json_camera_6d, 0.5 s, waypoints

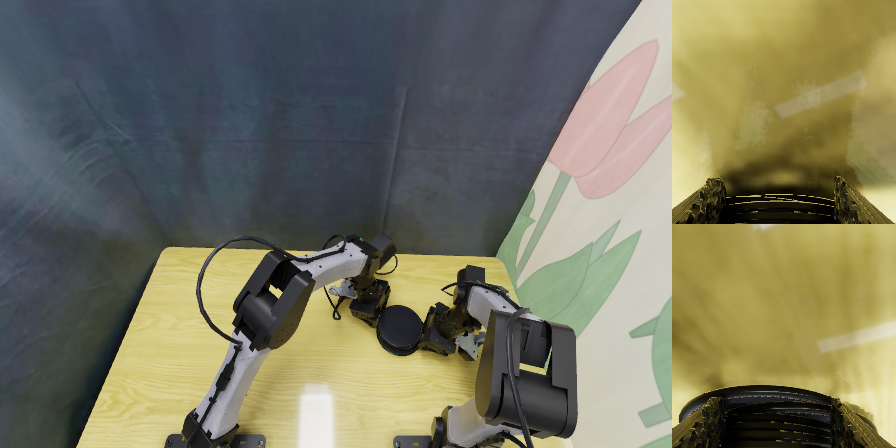R 219 279 830, -34 53 78, -38 68 -63, 53. L 106 238 872, 29 76 59, 46 -65 61, 54. Camera 816, 1 -68 -74
{"right": {"position": [0.219, 0.279, 0.830], "rotation": [0.862, 0.505, 0.027, -0.378, 0.678, -0.630], "gripper": 0.053}, "left": {"position": [0.106, 0.238, 0.872], "rotation": [-0.839, -0.094, 0.537, 0.460, -0.649, 0.606], "gripper": 0.054}}

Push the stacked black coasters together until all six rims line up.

{"right": {"position": [0.223, 0.279, 0.829], "rotation": [0.872, 0.489, 0.010, -0.374, 0.681, -0.630], "gripper": 0.086}, "left": {"position": [0.101, 0.239, 0.871], "rotation": [-0.822, -0.059, 0.566, 0.467, -0.639, 0.612], "gripper": 0.086}}
